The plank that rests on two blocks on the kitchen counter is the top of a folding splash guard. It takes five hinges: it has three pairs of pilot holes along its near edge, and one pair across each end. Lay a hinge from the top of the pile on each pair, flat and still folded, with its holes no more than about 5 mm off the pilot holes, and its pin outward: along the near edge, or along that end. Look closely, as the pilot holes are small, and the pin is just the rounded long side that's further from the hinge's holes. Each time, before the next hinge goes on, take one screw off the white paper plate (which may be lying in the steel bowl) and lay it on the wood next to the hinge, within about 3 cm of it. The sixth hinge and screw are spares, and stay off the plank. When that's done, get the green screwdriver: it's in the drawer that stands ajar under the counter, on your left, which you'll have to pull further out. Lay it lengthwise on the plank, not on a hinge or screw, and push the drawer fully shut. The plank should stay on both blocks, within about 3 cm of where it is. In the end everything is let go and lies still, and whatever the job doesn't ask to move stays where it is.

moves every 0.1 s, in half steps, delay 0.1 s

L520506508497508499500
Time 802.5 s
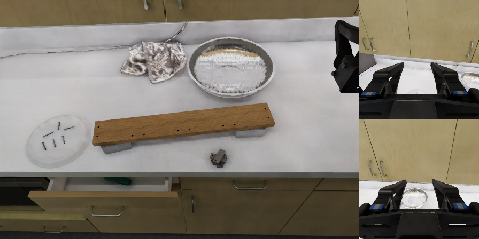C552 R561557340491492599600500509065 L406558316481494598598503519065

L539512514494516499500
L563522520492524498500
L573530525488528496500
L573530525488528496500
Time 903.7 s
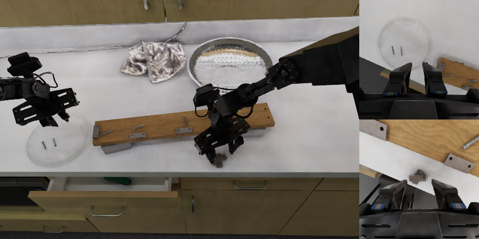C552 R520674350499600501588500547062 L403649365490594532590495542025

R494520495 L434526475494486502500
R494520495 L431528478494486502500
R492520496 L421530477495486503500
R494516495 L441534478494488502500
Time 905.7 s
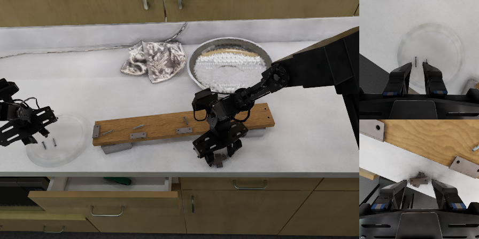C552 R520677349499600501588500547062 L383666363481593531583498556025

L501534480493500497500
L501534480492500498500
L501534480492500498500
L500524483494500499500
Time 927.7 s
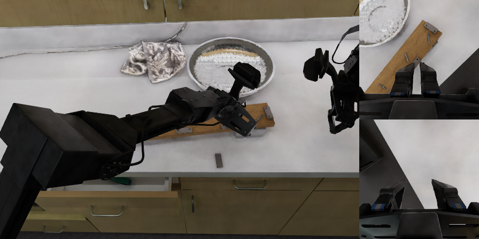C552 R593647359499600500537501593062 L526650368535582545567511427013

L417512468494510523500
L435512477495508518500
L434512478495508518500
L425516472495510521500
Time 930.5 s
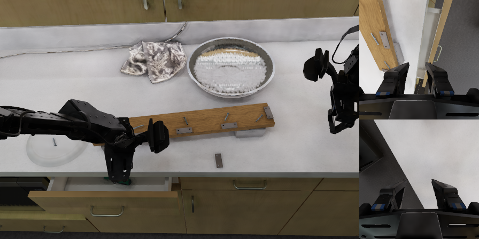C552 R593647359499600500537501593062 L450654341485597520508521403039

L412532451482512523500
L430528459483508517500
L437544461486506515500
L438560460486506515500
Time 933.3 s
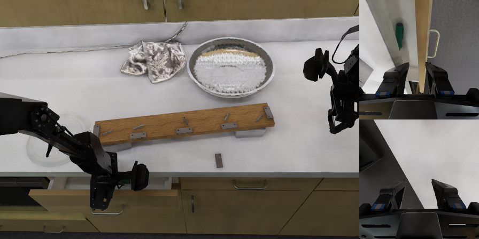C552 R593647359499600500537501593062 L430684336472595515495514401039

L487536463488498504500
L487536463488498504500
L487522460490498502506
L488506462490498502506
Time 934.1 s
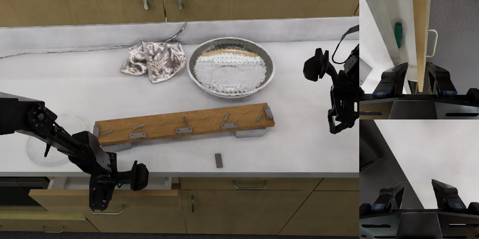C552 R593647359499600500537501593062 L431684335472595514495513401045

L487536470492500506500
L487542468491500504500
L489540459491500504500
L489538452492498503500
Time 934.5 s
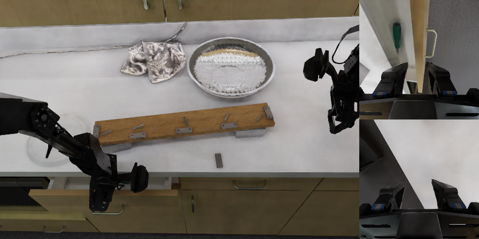C552 R593647359499600500537501593062 L430685334472595514495513401045

L487534426491498504496
L486530403489500505500
L489526393489504505490
L490524388489506505491
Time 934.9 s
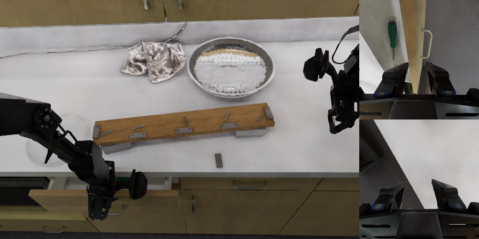C552 R593647359499600500537501593062 L429687329472595515498515401041

L489524376485506506488
L488524374485506506492
L489522379486506505495
L488522382486508505500
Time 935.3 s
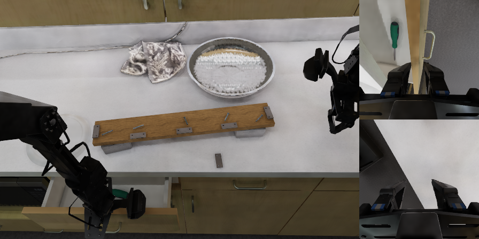C552 R593647359499600500537501593062 L430687317472595515499516401029

L486520393485508506500
L485520401485508506500
L483518409486506507500
L482518415486506507500
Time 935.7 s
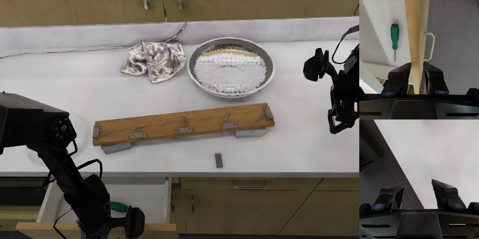C552 R593647359499600500537501593062 L430688307473595515498516401029

L482518422486506507500
L480516426486504507500
L480516429487504506500
L479514434487504506500
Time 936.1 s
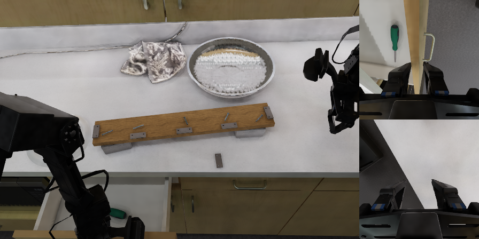C552 R593647359499600500537501593062 L431688302473595515498515401028

L478514440486504507507
L478514444486504507507
L479514449486502507505
L479514452489500508500
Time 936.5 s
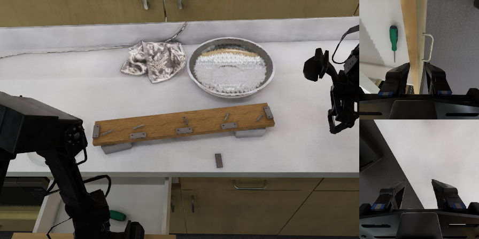C552 R593647359499600500537501593062 L431688300473595515497515401035

L478514454489502508500
L478514454489502508500
L480512458489500505500
L482484464491500504508
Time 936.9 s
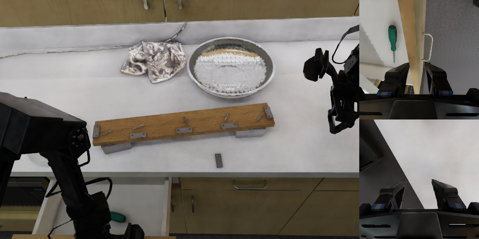C552 R593647359499600500537501593062 L430689299472595514496514401036

L483458468491500504508
L488440489492500503507
L495434511493502500500
L499454537494502499505
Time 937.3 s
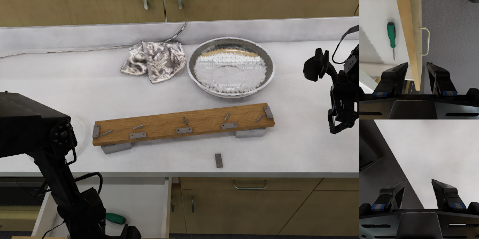C552 R593647359499600500537501593062 L429682297471595511491509401046

L501478550493500497500
L505496560493500497500
L508500568495500496500
L510510574492502496506
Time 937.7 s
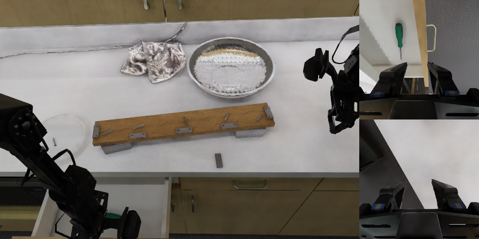C552 R593647359499600500537501593062 L430678305473596507484503401049

L510518581492502496506
L505546560491502494505
L500568539491504494500
L499568523492504496500
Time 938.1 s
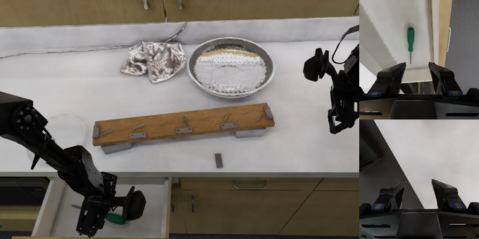C552 R593647359499600500537501593062 L433682317476597504478499402056

L497562514493504497500
L497556509494506499500
L495546506494504499500
L495540503
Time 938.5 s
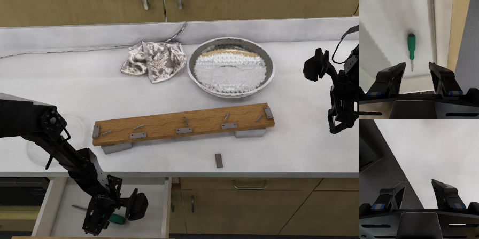C552 R593647359499600500537501593062 L434692319478598501475495403056

L495534503
L493530505500500500500
L492522503
L494518502
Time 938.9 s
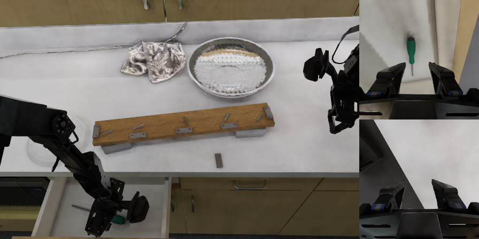C552 R593647359499600500537501593062 L434697319479598500473494404056

L493518505
L493520505
L494522502
L493522505
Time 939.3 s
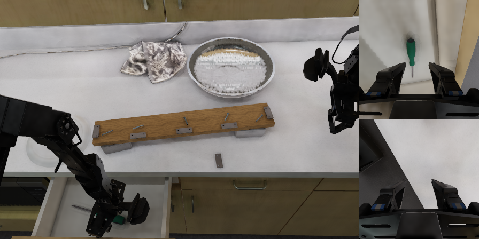C552 R593647359499600500537501593062 L434700319479598500473494404056

L492516503
L494510502
L494506502
L494506502
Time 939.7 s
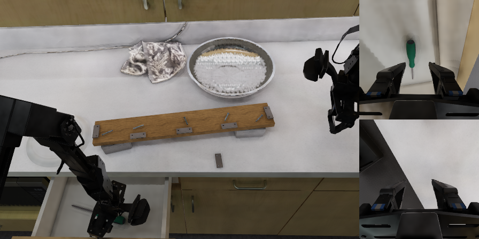C552 R593647359499600500537501593062 L434701319479598500473494404056

L494506502
L494506502
L494504502
L496502501
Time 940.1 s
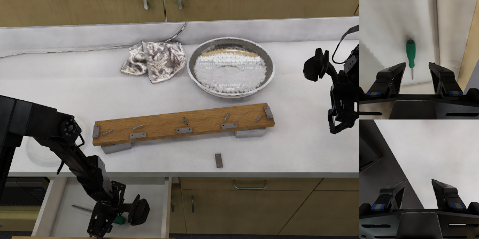C552 R593647359499600500537501593062 L433702319479598500473494404056

hold
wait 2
L499500506
L498502511
L495506518502502499500
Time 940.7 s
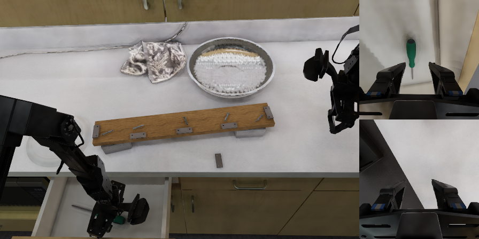C552 R593647359499600500537501593062 L433702319478598500474494404056

L494510523502504499500
L495518521503506501500
L496522515504504499500
L498526508503504501495
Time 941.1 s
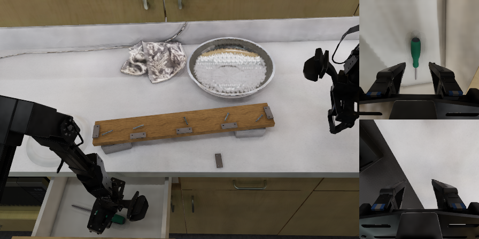C552 R593647359499600500537501593062 L432704323479598502472496404056

L501528504502504499495
L501526502500502500495
L502524503
L501514502
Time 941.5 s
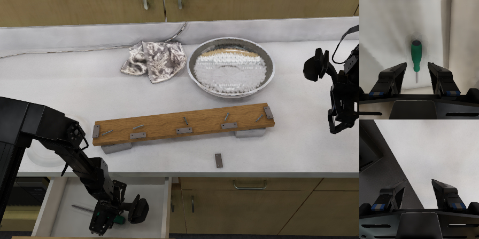C552 R593647359499600500537501593062 L432709324478598503471496404051

L501512502
L501514502
L500512500
L501510502
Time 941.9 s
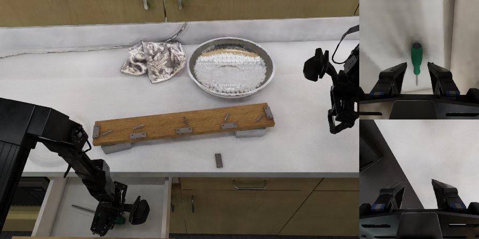C552 R593647359499600500537501593062 L432712324478598503471496404050

L502510503
L501512502
L503510501
L503506501
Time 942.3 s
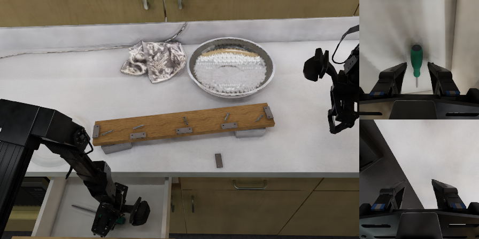C552 R593647359499600500537501593062 L432714324478598503471496404050

hold
hold
hold
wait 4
L500500500502500499460
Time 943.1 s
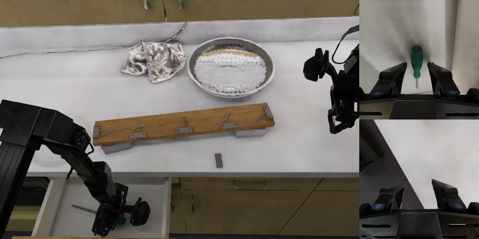C552 R593647359499600500537501593062 L432714324478598503471496404050

L500500500500500500460
L500500500500502500473
L500500500500500500485
L500500500500500500485
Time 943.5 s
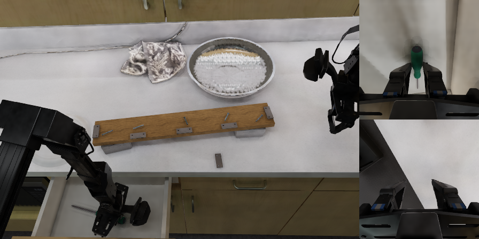C552 R593647359499600500537501593062 L432714324479598503471497404025

L500500500500500500485
L500490500
L500482500
L499464503
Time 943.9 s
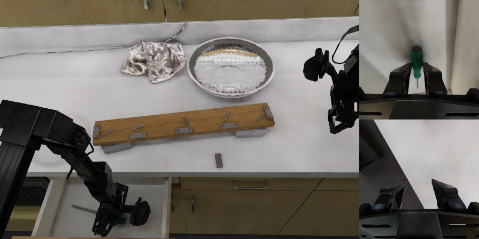C552 R593647359499600500537501593062 L432714324479598503471497404025

L499448503
L499438506
L499436503
L499412503
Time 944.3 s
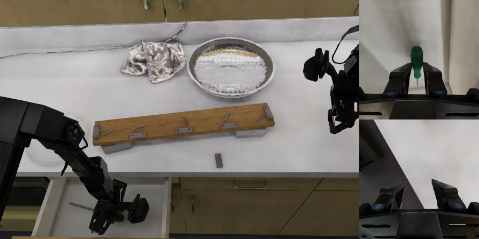C552 R593647359499600500537501593062 L432707324479598503470497405025

L499390503
L499370503
L500362500
L499358496502494499490
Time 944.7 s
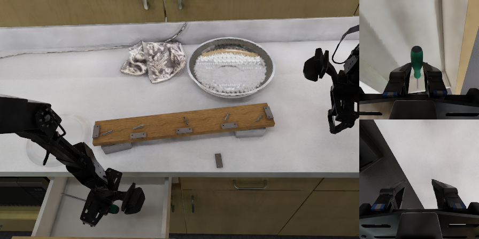C552 R593647359499600500537501593062 L432688325479598504469497405025

L499356496502492499490
L508360504504486499490
L512362511504484499490
L528398527504486499490
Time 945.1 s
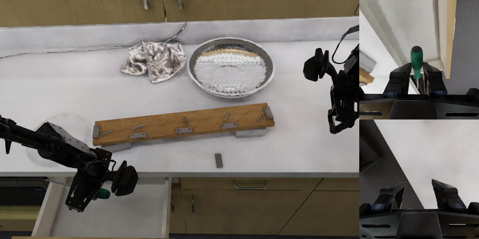C552 R593647359499600500537501593062 L432663326479598504474499403025

L544432542504490499490
L557452558506492498490
L545464547504494499490
L547476550504494499490
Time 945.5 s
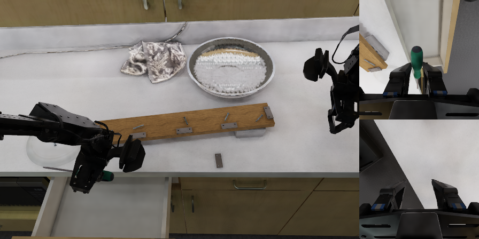C552 R593647359499600500537501593062 L437652331478597504481500402025

L551486559503492498490
L560492568505492497490
L548494552503492498490
L549496553504492499490
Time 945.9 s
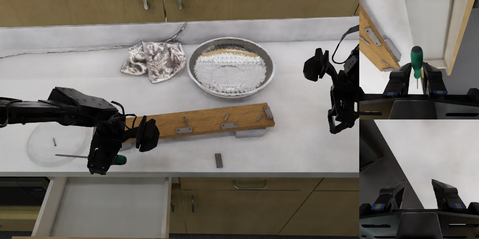C552 R593647359499600500537501593062 L444649341478598505486502401025

L554496560504492499490
L562496569506492498490
L552494554506494498490
L551494552504494499490
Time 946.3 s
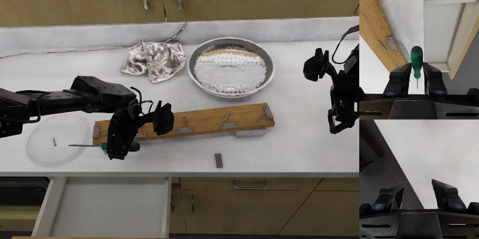C552 R593647359499600500537501593062 L452650350478597505491503400025

L557492560504492499490
L565492569506492498490
L554492553505494497490
L555490554505494497490
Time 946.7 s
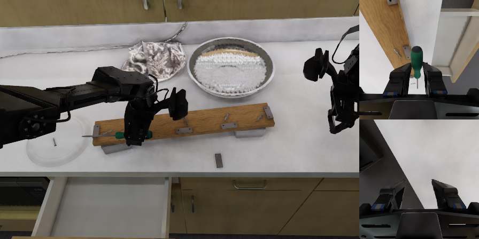C552 R593647359499600500537501593062 L459650359477597505496505400025

L558490562506494498490
L564488570508492497490
L554486553508496497490
L548488547505496497490
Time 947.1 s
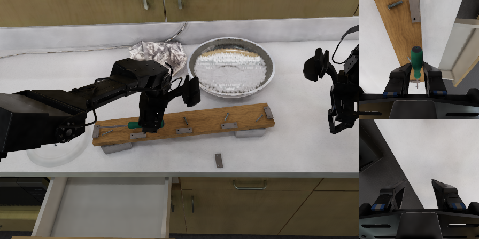C552 R593647359499600500537501593062 L467651368477597506501506400025

L544490545
L544490542
L541488537506500498490
L533486526506500498490
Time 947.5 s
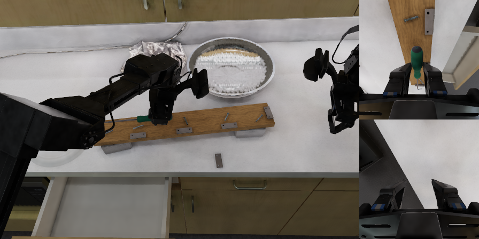C552 R593647359499600500537501593062 L472652375477597506503507400025

L525490519
L524494517
L521496517
L523494516
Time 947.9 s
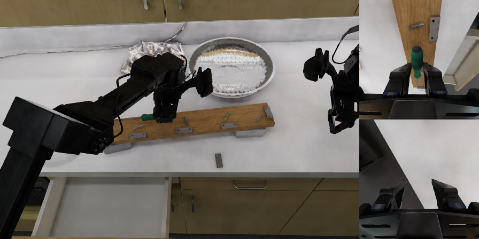C552 R593647359499600500537501593062 L474654377477597506504507400025

L522490514505502497490
L518490512505502497490
L518494509
L517492510505502497490
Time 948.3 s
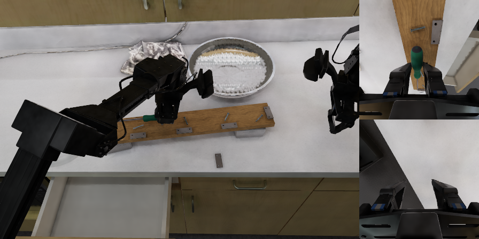C552 R593647359499600500537501593062 L474656378477597506504507400025

L517488510505502497490
L517482510505502497490
L517480510505502497490
L516480509505502497490
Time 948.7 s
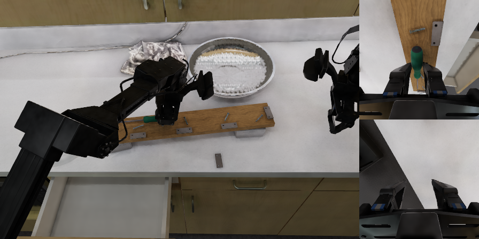C552 R593647359499600500537501593062 L475658378477597506504507400025

L516480509
L515482507
L512484506
L506486505
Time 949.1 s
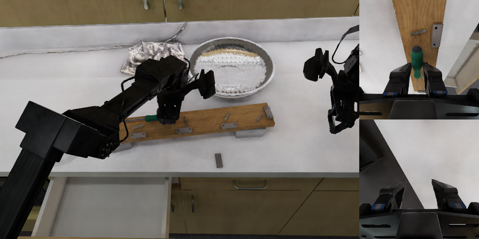C552 R593647359499600500537501593062 L476657378478597507503508400025

L503488505
L501490504
L499492503
L499492503
L501492502
L498496501
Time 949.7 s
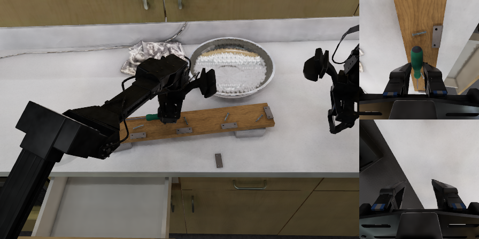C552 R593647359499600500537501593062 L477656379479597507503508400025

hold
hold
hold
hold
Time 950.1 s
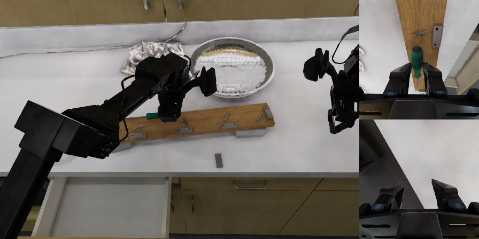C552 R593647359499600500537501593062 L477655379479597508503509400025

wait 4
L500508500
L497514502
L499518503
L498524501
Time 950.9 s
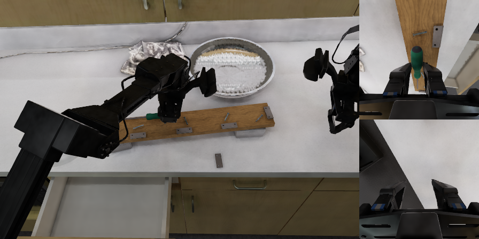C552 R593647359499600500537501593062 L477655379479597508503509400025

L498528501
L497534499
L496530498
L496526498
